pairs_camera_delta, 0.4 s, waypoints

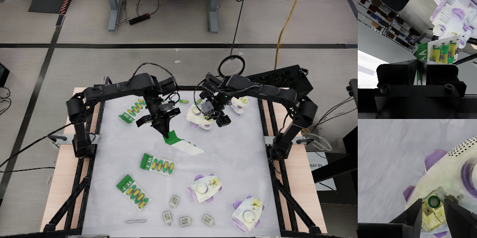R 134 -11 977, -34 52 78, -45 -82 35, 21. L -45 62 796, 39 91 -12, 69 -21 70, 1. Camera 1031, 1 -42 -91

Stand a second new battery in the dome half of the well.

R: position x=-1 y=-3 z=-9 rotation rx=-0.1 ry=+0.0 rz=+0.2 grip=-3 | L: position x=+0 y=+0 z=+0 rotation rx=+0.0 ry=+0.1 rz=+0.0 grip=-1
